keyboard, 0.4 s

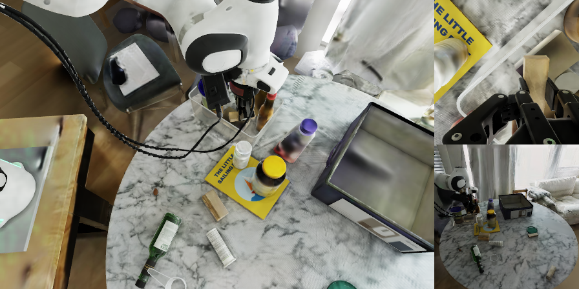R 72 564 387, 1 100 -1, -18 1 98, 25. Camera 661, 0 89 45, 100 0 0

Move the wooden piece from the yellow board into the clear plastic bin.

> d1 f21 x25
